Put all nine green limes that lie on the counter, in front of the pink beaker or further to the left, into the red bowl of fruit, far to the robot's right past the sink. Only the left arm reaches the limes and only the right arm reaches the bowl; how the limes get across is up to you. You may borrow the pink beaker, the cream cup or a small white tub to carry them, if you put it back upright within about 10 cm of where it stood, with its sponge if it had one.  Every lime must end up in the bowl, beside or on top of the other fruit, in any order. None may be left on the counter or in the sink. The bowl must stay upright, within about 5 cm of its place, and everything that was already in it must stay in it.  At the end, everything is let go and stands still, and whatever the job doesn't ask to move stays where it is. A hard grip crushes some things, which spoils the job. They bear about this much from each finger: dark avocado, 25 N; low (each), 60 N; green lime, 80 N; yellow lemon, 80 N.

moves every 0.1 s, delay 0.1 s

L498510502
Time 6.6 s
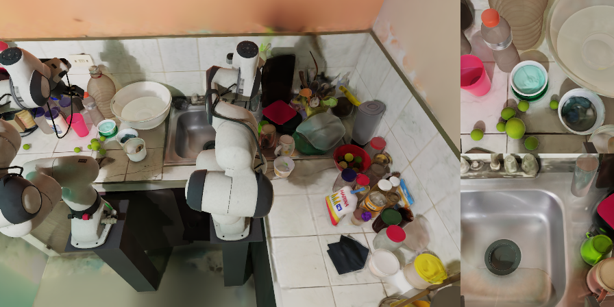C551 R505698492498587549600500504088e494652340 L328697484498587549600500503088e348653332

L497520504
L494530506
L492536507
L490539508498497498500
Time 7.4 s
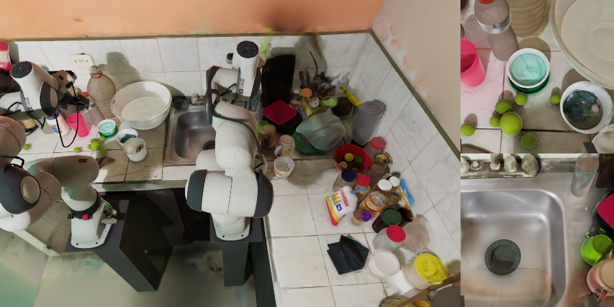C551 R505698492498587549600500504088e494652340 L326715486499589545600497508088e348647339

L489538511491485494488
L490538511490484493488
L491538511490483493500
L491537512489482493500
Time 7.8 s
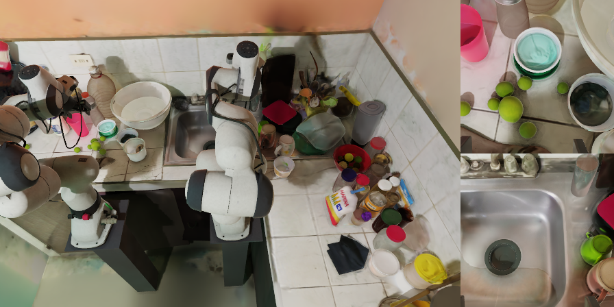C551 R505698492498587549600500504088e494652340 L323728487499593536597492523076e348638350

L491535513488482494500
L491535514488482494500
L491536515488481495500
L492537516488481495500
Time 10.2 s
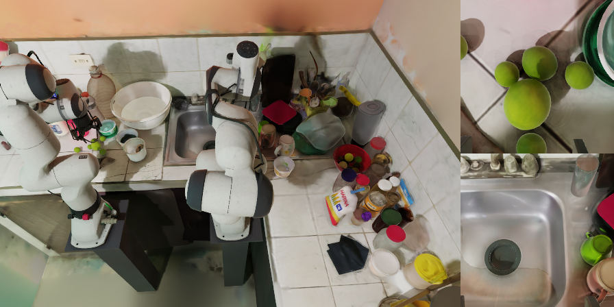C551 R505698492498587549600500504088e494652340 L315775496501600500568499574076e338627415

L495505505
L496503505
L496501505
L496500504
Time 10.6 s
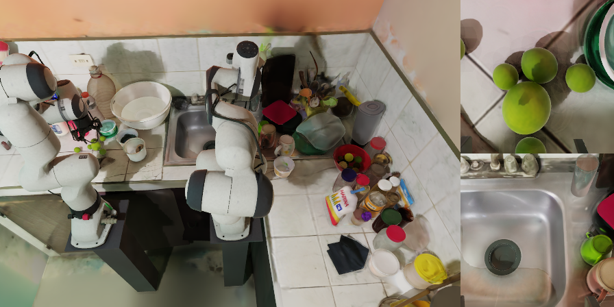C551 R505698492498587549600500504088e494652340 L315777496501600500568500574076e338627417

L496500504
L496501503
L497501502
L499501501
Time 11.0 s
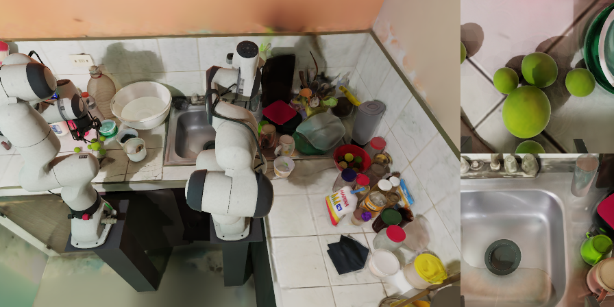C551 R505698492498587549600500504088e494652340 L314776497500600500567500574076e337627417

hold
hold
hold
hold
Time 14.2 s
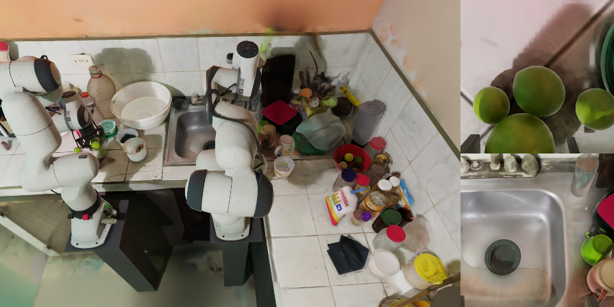C551 R505698492498587549600500504088e494652340 L313793498500600500567500574065e332634433

hold
L500499499500500500460
L500499499500500500460
L500499499500500500460
L500499499500500500460
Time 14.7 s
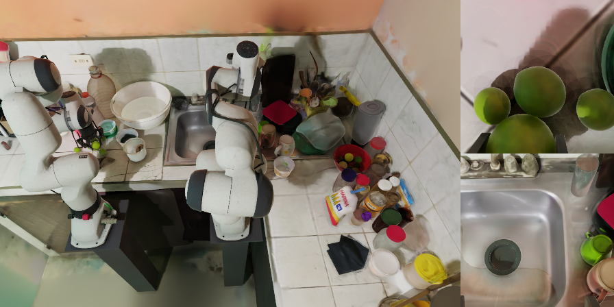C551 R505698492498587549600500504088e494652340 L313793498500600500567500574044e332634433

L501499499500500500460
L501499499500500500460
L501499499500500500460
hold
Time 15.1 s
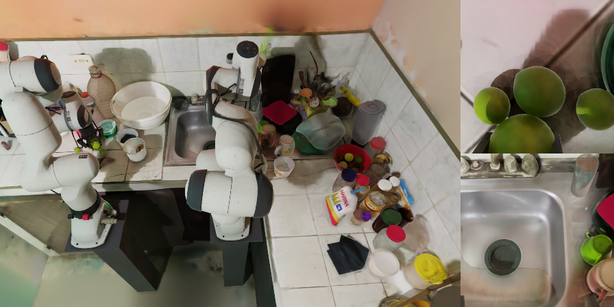C551 R505698492498587549600500504088e494652340 L313793498500600500567500574044e333634432

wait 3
L502488499
L504476498
L520462493
L535452489
L552448483
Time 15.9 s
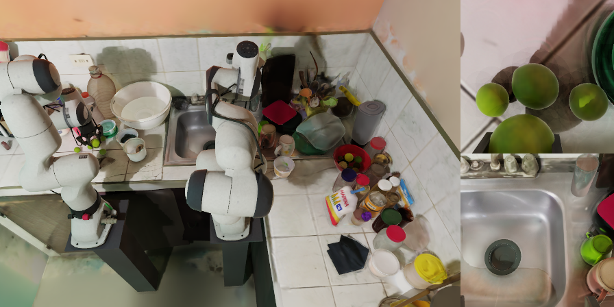C551 R505698492498587549600500504088e494652340 L316786498500600499569501573044e336631425

L562447480
L562452479500498499490
L558457480501499498490
L549467483501500497490
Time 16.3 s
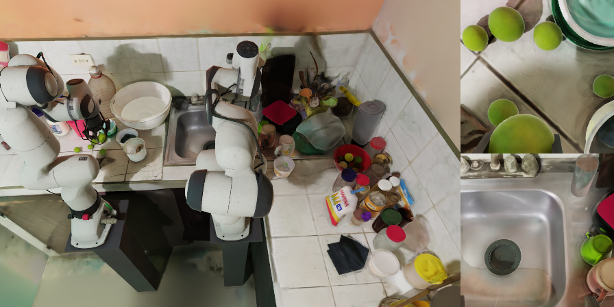C551 R505698492498587549600500504088e494652340 L333771493499600499571501571044e342625409

L542475485501501496490
L539481487500502495490
L538484489500503495490
L540487490500505495490
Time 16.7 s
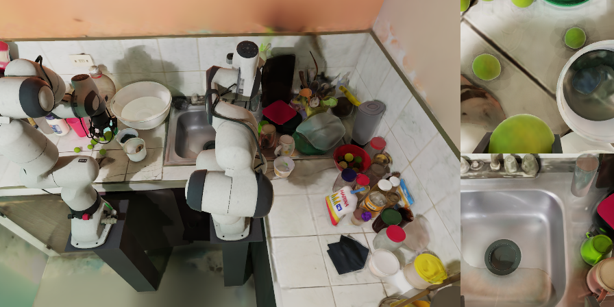C551 R505698492498587549600500504088e494652340 L345764489502600500573499568044e346624397

L541488490501506494490
L542491490501507494490
L541492489501508494490
L541495489501508494490
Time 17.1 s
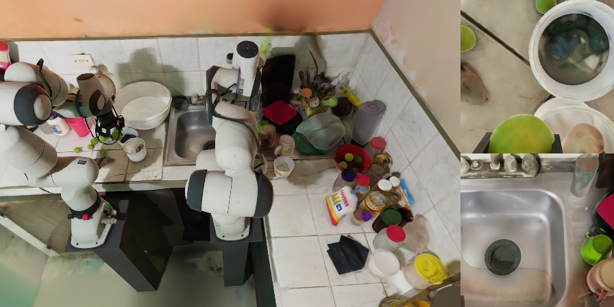C551 R505698492498587549600500504088e494652340 L356762487506600500578495562044e346624392

L542496490501508494490
L542499490501509494490
L542501490501509495490
L541504491501509495490
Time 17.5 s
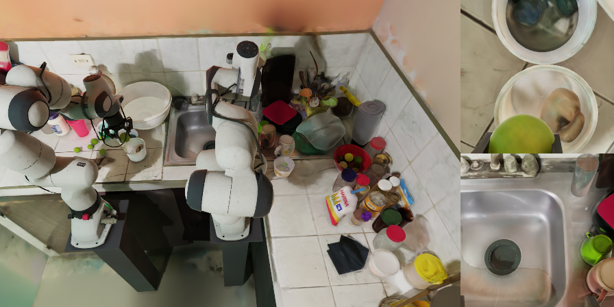C551 R505698492498587549600500504088e494652340 L367761483510599500584492554044e346624389

L541506492502509496490
L541507493503509497490
L541509493503509497490
L541511494502509498490
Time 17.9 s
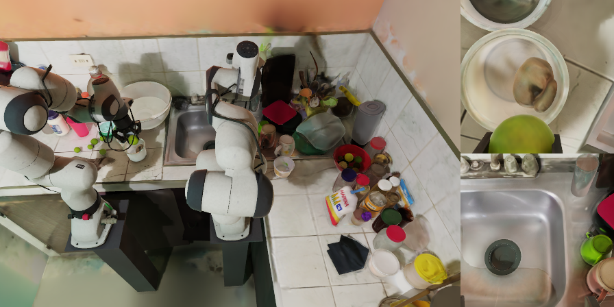C551 R505698492498587549600500504088e494652340 L379762479512599500589489544044e347624389

L541512494501509498490
L542514495501509499490
L543515496500509500490
L544516496500509500490
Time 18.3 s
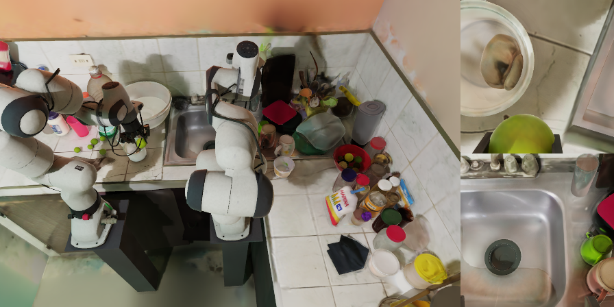C551 R505698492498587549600500504088e494652340 L389764476511599501594489533044e348624390

L546516497500508501490
L547515498500507501490
L547515498499507502490
L547515498499506503490
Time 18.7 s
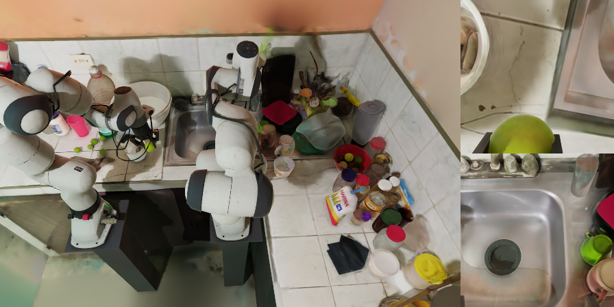C551 R505698492498587549600500504088e494652340 L399767473509600501597491522044e351624394

L547515499499506504490
L548516498499506504490
L549516498499505503490
L549516497498505502490
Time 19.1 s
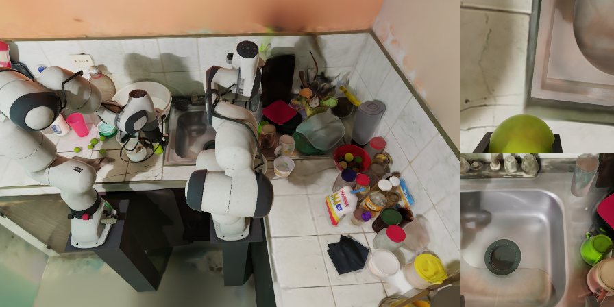C551 R505698492498587549600500504088e494652340 L410769470503600501599497513044e354625400

L550516496498504502490
L550516496498504502490
L550517495498503501490
L550517493498502501490
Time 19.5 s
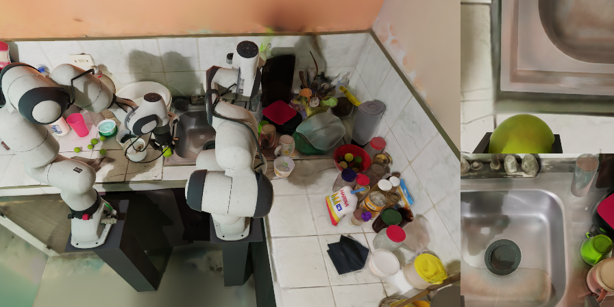C551 R505698492498587549600500504088e494652340 L421772468500600502600500506044e358626407

L550517493497502500490
L539513495
L537513496497499500490
L533512496498497500490
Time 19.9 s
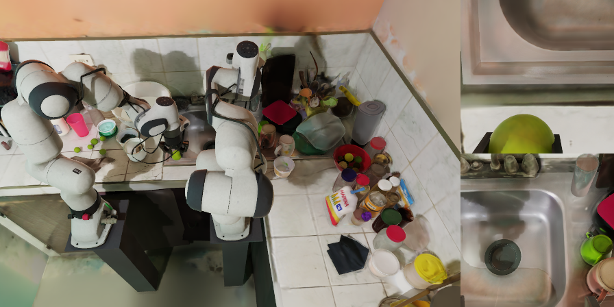C551 R505698492498587549600500504088e494652340 L430775466500600501600500502044e362628414

L533511496498497500490
L527509496498497500490
L525509497498497500490
L522509499498497500490
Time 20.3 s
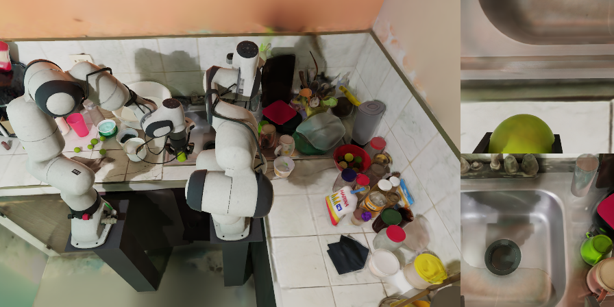C551 R505698492498587549600500504088e494652340 L436776464500600501600500502044e364630417

L521509499498497500490
L521509499498497500490
L520509499498497500490
L520509499498497500490
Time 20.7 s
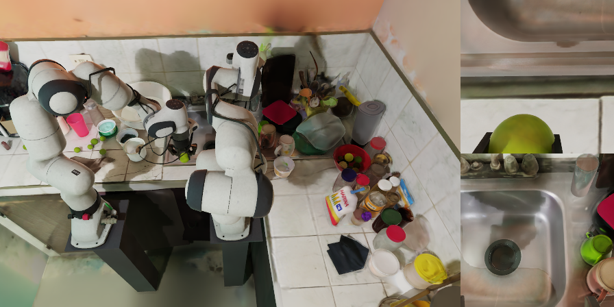C551 R505698492498587549600500504088e494652340 L439777464500600501600500502044e366631419

L520509499498497500490
L517508500498497500490
L514507500498497500490
L511507501499497500490
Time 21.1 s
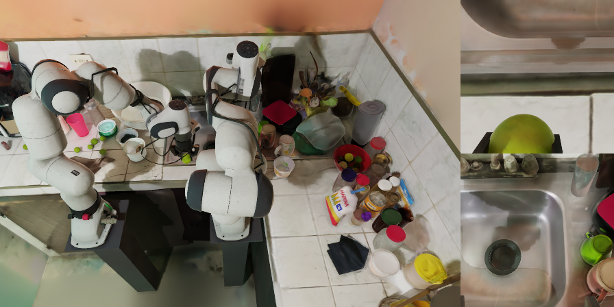C551 R505698492498587549600500504088e494652340 L442777463500600501600500502044e367632420

L510506501499497500490
L510506501499497500490
L510506501499497500490
L510506501
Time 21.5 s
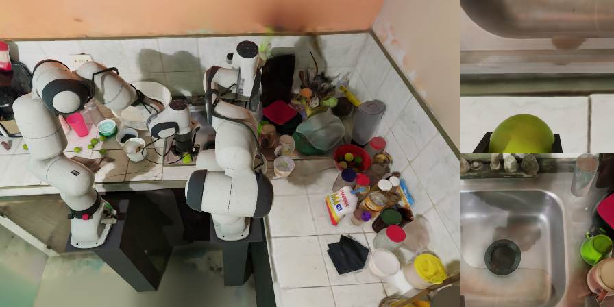C551 R505698492498587549600500504088e494652340 L442778463500600501600500503044e367632421

L507505500
L504503500
hold
hold
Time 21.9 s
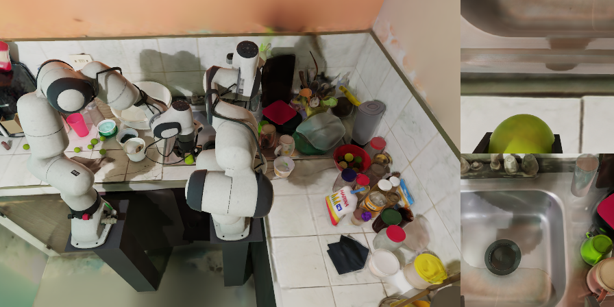C551 R505698492498587549600500504088e494652340 L445780463500600499600500505044e368633423

L498498500
L498498500
L498498500
L498498500
L498498500
L498498500
L498498500
L498498500
L498498500
L498498500
L498498500
L498499499
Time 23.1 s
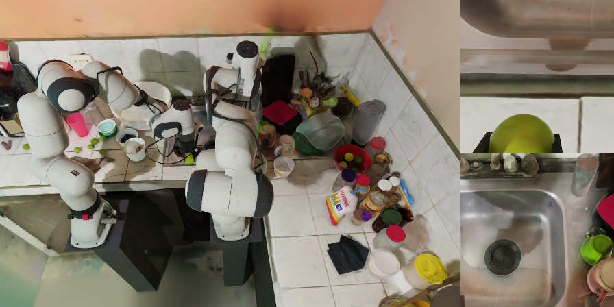C551 R505698492498587549600500504088e494652340 L445779464500600500600500505044e368633424

L498500499
L498500499
hold
hold
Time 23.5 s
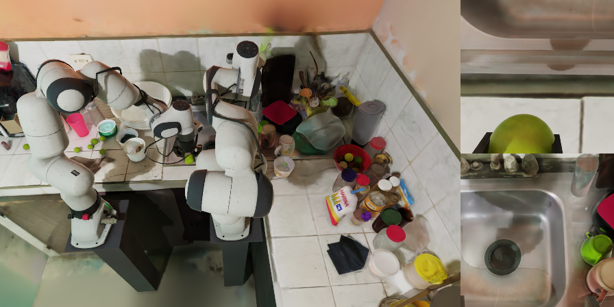C551 R505698492498587549600500504088e494652340 L444779464500600500600500505044e368633423

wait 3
L501509501
L501518502
L501527502
L504534502
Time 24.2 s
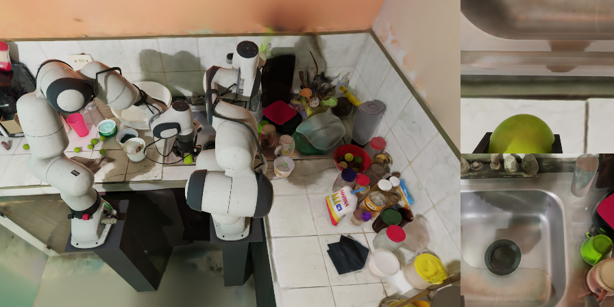C551 R505698492498587549600500504088e494652340 L443780464499600501600501505044e369634424

L506537500
L508537499
L509530499
L510523500
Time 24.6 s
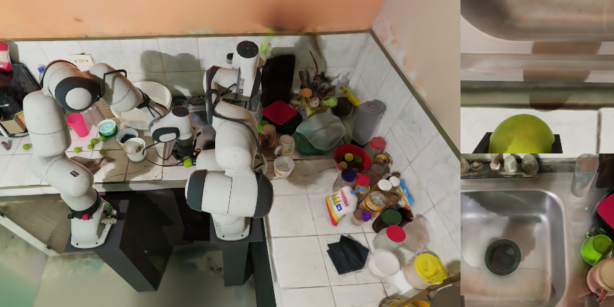C551 R505698492498587549600500504088e494652340 L441788464499600501600501505044e371636428

L511515501
L511511503
L511509503
L510509503
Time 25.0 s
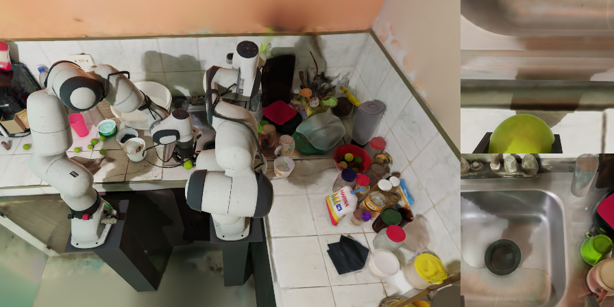C551 R505698492498587549600500504088e494652340 L442790463499600501600501505044e373638430

L510509503
L510509503
L509508502499500499540
L507507501499500499540
L504505501499500500540
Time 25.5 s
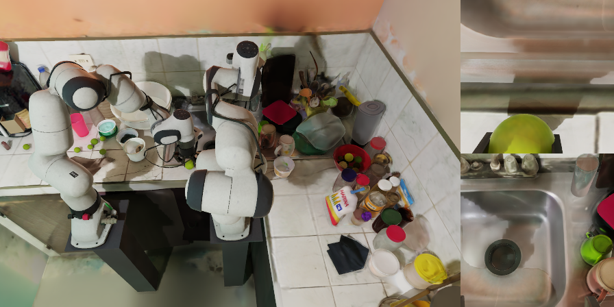C551 R505698492498587549600500504088e494652340 L444792464500600500600500505051e374639431

L501502501499500500533
L499499500500500500521
L498498500500500500510
L497497499
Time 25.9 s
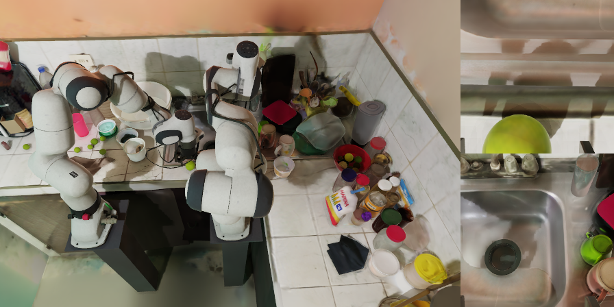C551 R505698492498587549600500504088e494652340 L445793464500600499600500505083e374640432

L497497499
L497497499
L497497499
L497497499
L497497499
L497497499
L497497499
L497498499
L497487499
L498476499
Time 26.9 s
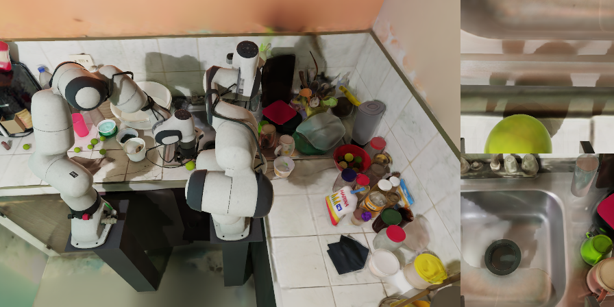C551 R505698492498587549600500504088e494652340 L444792464500600500600500505084e373639431

L491465500
L483458501
L476457502
L468459503
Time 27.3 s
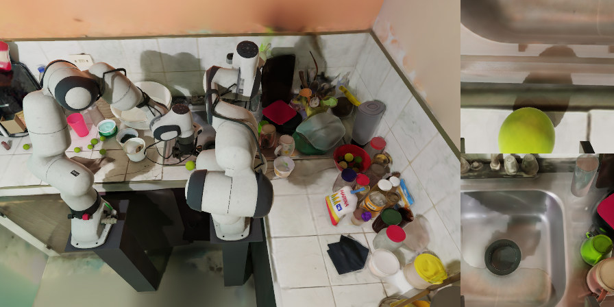C551 R505698492498587549600500504088e494652340 L442782466500600500600500506084e368634425

L464463503
L461466503
L471475501
R496506498 L471476501
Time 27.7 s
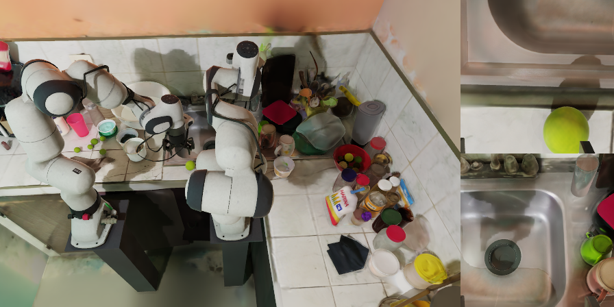C551 R505698492498587549600500504088e494652340 L431772468499600501600500506084e362628414

R492511496 L471475501
R488516495 L469473502
R482522492497500500500 L467472504
R477525490495501500500 L467472505
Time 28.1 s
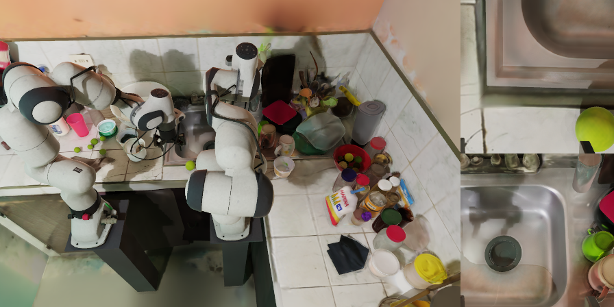C551 R504702491498588547600500504088e494652340 L421766469499600500600501506084e357626403

R474528489493502501500 L467475505
R472529487490502502500 L468478505
R472531486487502502500 L468482505499502498473
R472531487485503502500 L469485505499502498473
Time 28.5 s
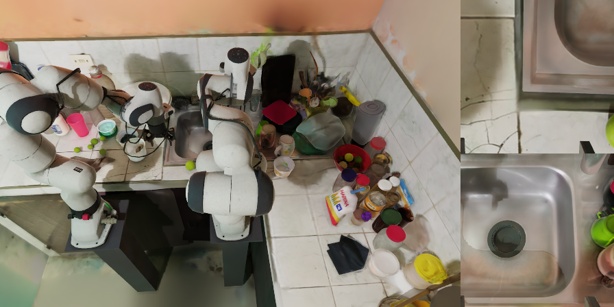C551 R498710488499592539600500504088e494651341 L410760472498600501600502506084e353625394

R472532489483503502500 L469488505499502498474
R472532490482503502500 L469490505498501498488
R472531490481504502494 L468492505498501498500
R471529491480504502494 L468494506498501497500
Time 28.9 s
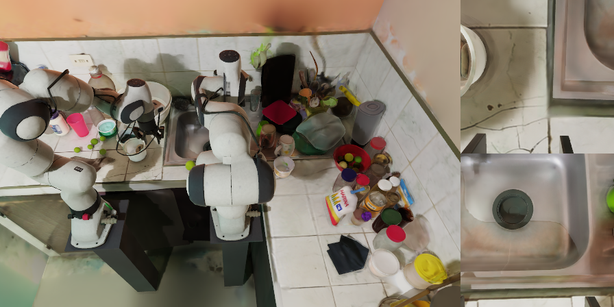C551 R491720484499597525600500502088e495645347 L398757474497600501600503506057e350625388

R471527491480504502494 L468497506499502497500
R471526492480504502500 L469500506499502497500
R471526492480504502500 L469502506499502497500
R470527491481505502500 L470504508500502497500
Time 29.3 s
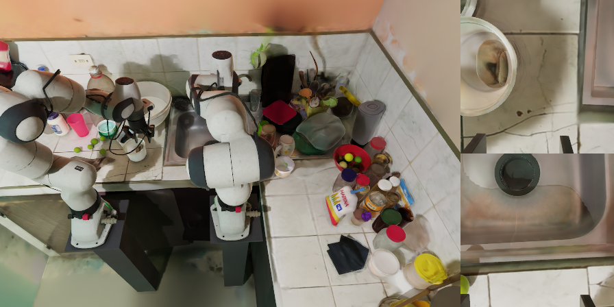C551 R484729480499600507600501499082e495637357 L387758475497600500600503506057e348625386

R470527491482505501500 L470506510500502497500
R470527491483505501500 L470508511501502498500
R470527491485505501500 L469509511
R470527490487505501500 L468510512
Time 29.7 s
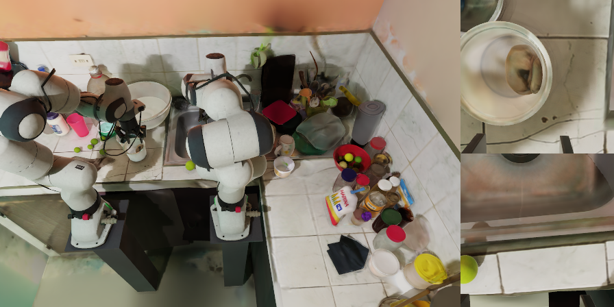C551 R478738477499600492600501495082e494631369 L377761477499600499600501507057e347625386

R470527490491505501500 L466510513501503499500
R470527491494505501500 L465511514501503499500
R470527492498505501500 L465512514500503500500
R471529491499505500500 L465513514500503500500
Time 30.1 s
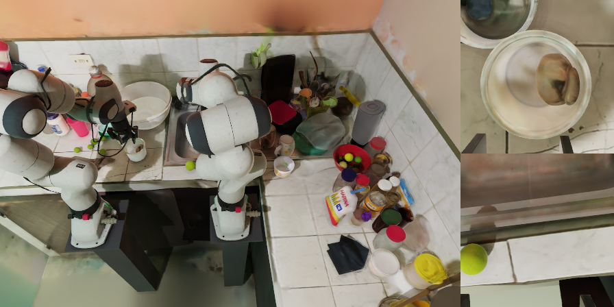C551 R470746475498599485600500492082e493628377 L366763478500600500600500507057e346624387

R472532489500505500500 L466515515500503500500
R473533488500505500500 L466516516500503500500
R474533488499505500500 L465517516499503500500
R474533488499504500500 L465518516499503500500
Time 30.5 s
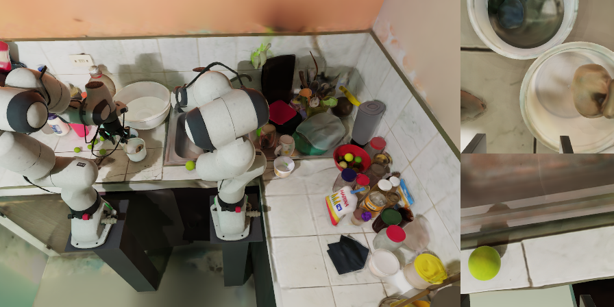C551 R463755472499599485599500489082e492626382 L356766480500600500600500507057e346624390

R474533488499504501500 L464518516499503500500
R474534488499504501500 L464518517499503500500
R474534487499504501500 L463518517499503500500
R474534487499504500500 L463518518499503500500
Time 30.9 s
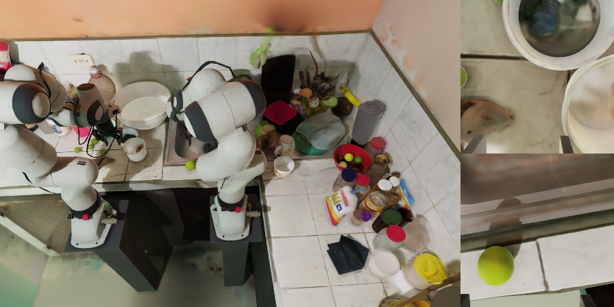C551 R456764469498599485599500487082e491625389 L346770482500600500600500507057e345624395

R474534487499503500500 L462518519499503501500
R474534487500503500500 L462519520499503501500
R481525490 L472515518499503501500
R483523490 L474515517499503500500
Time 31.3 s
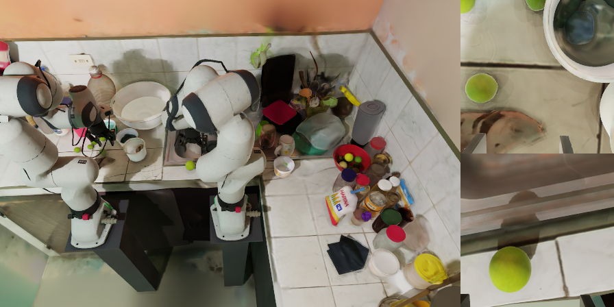C551 R449773466499599485599499486082e488624398 L336774484500600500600500508057e343624401

R484520491499503501500 L475514517499503501500
R484519491 L475514517500503501500
R487515492 L479512515500503501500
R491510494 L481512514499503501500
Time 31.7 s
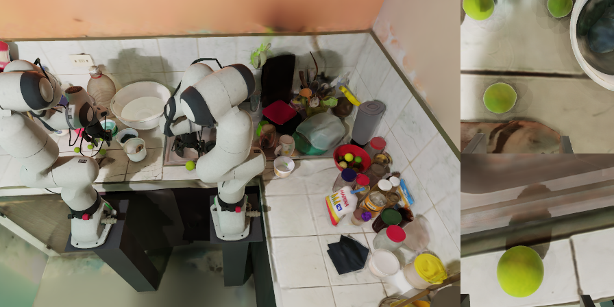C551 R446778465499599485599499486082e487625403 L331776485500600500600500508057e342625405

R493505496 L483511513499503501500
R494502498 L483511514499503501500
R494501498 L483511514500503501500
R494501498 L483511513500503501500
